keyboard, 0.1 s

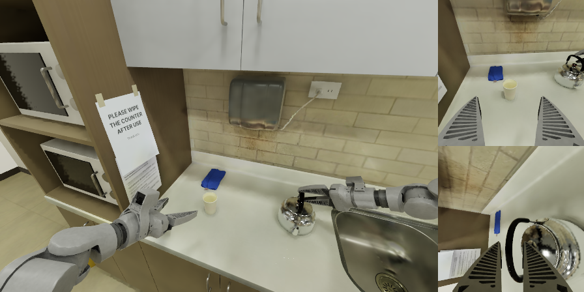R 358 562 556, -64 50 57, 49 85 -19, 45. L -146 503 443, 40 50 77, 89 0 -46, 119. Base. Camera 732, -1 50 87, 100 1 0

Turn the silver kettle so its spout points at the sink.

R> r6 w1 j1 z2
